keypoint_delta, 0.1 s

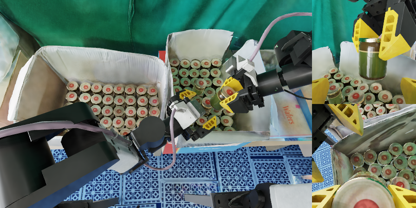R 207 411 239, -70 71 6, 25 17 95, 47. L 142 427 212, 83 -5 56, 56 6 -82, 80. Camera 888, 3 89 46, 100 -3 0

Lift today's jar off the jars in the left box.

R499494501500500510496496496 L500500500498499503503500496
